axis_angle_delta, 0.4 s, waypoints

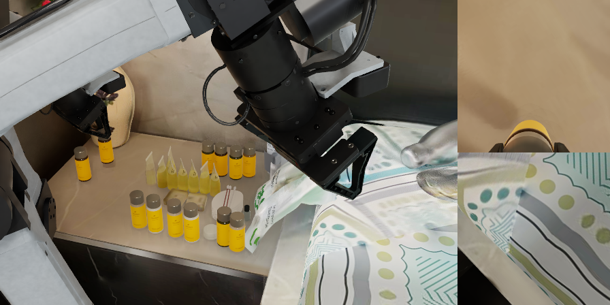R 276 -185 315, 51 2 -86, 3 -100 0, 98. L 194 373 102, 50 14 -85, 26 -96 0, 23. Camera -34 -539 615, 42 74 -53, 87 -49 0

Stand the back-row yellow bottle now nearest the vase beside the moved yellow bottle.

right position: 0.0 0.0 0.0; rotation: -0.15 -0.95 0.27 0.1
left position: -0.1 0.2 -1.6; rotation: -0.11 -0.92 -0.37 1.1; gripper: 1.3
